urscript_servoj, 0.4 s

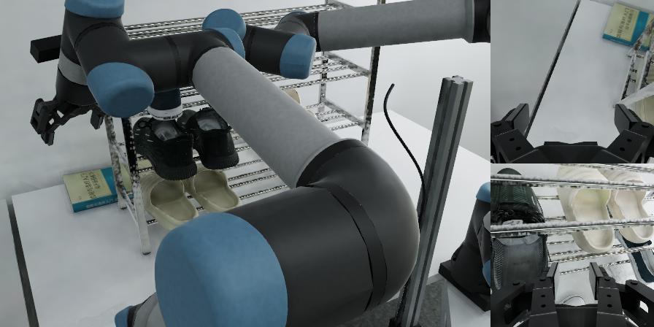R joints -131 -80 90 -107 -130 53, 395 126 354, 54 -36 -76, -20 -93 30, 32. L joints -176 -129 122 -111 -82 -14, 311 493 401, 46 18 -87, 36 -93 0, 85. Camera -544 555 787, 79 -37 -49, -42 -91 0
servoj([-2.2821, -1.3946, 1.5772, -1.8592, -2.2703, 0.9324]) # right
rq_move(160) # right
servoj([-3.0655, -2.2551, 2.1232, -1.9420, -1.4235, -0.2523]) # left
rq_move(1) # left

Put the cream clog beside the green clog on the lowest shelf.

servoj([-2.2961, -1.4012, 1.6366, -1.9660, -2.2827, 0.9116]) # right
rq_move(161) # right
rq_move(0) # left
